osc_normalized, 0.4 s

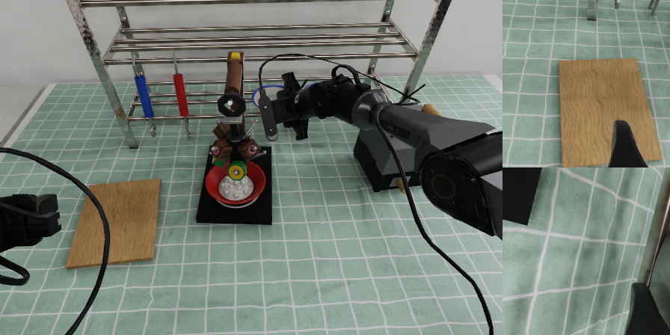R 597 -56 91, 72 27 -64, 60 22 77, 28. L 241 291 221, 81 -1 -59, 0 -100 1, 34. Camera 0 29 528, 69 -2 -72, -3 -100 -1

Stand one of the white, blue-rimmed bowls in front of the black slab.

[0.002, 0.000, 0.002, -0.001, -0.004, -0.001, 1.00, -0.063, 0.008, -0.009, 0.001, 0.006, 0.002, 0.29]
